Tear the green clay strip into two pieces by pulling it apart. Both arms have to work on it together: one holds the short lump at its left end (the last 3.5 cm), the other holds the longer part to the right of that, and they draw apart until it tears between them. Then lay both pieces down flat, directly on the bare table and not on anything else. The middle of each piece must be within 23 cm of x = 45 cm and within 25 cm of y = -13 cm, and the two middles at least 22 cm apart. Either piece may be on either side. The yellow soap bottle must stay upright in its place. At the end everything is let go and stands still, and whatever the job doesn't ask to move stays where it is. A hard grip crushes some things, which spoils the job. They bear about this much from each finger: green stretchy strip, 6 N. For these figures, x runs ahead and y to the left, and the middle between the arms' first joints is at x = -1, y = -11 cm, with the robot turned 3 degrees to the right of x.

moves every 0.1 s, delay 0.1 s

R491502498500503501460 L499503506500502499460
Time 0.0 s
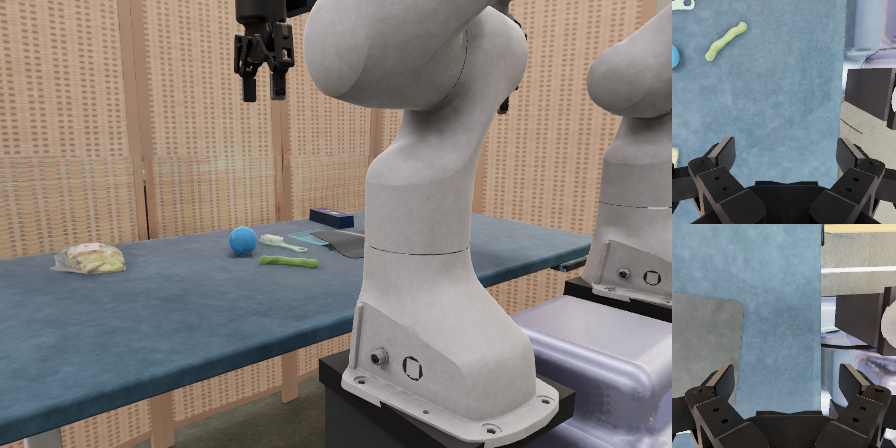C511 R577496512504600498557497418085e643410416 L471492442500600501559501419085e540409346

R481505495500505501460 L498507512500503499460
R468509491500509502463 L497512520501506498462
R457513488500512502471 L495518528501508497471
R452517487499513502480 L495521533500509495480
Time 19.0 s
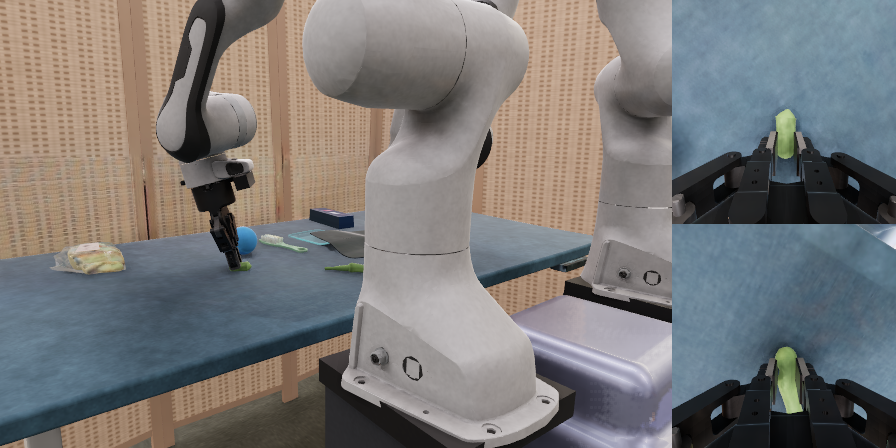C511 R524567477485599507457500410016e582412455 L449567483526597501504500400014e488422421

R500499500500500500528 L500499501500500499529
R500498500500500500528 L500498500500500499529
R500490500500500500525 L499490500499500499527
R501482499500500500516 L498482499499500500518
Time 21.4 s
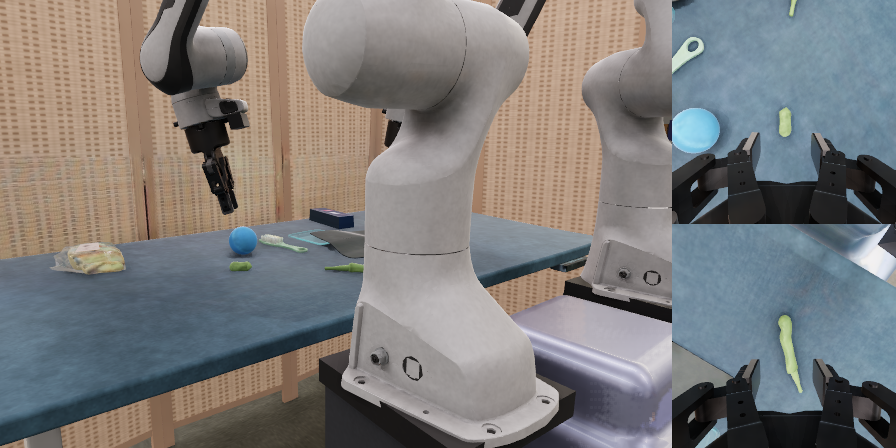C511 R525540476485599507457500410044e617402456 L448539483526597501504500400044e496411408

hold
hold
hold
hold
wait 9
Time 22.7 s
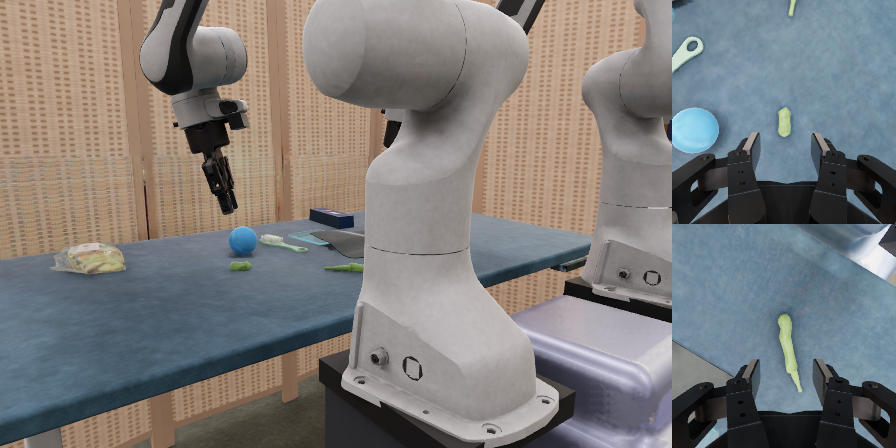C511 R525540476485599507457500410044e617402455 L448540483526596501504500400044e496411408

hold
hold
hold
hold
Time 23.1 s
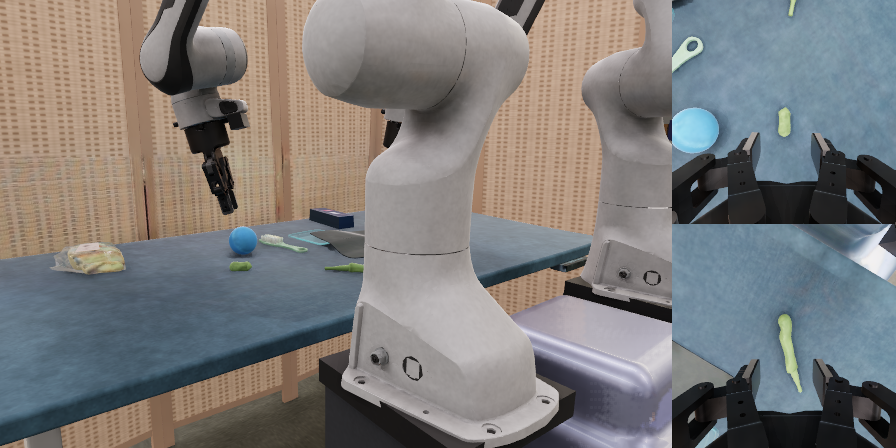C511 R525540476485599507457500410044e617402455 L448540483526596501504500400044e496411408

hold
hold
hold
hold
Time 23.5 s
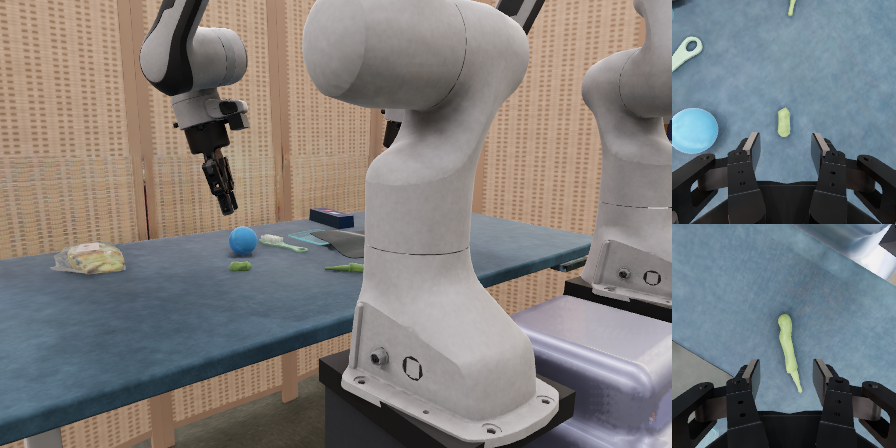C511 R525540476485599507457500410044e617402455 L448540483526596501504499400044e496412408

hold
hold
hold
hold
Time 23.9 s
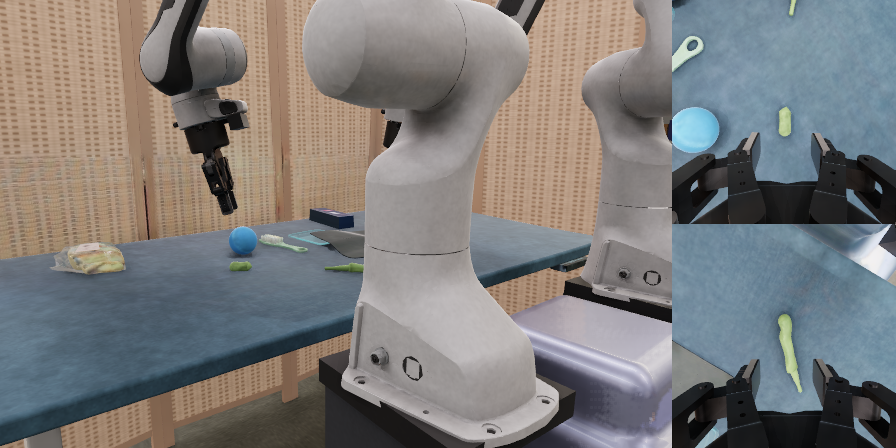C511 R525540476485599507457500410044e617402455 L448540483526597501504499400044e496412408

done
